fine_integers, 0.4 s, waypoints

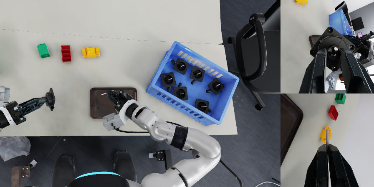R 295 -44 117, 61 58 -54, 38 38 84, 2. L 276 162 133, 47 -85 -22, -30 -39 87, 17. Camera 141 3 860, 20 -19 -96, -6 -98 18
29492,-4414,11650,9563,22657,12337,169,27583,16227,13305,18490,336,6911,1714

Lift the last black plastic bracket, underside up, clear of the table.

29743,-3393,18314,3466,17886,13805,0,29512,8993,16882,12769,447,6348,0
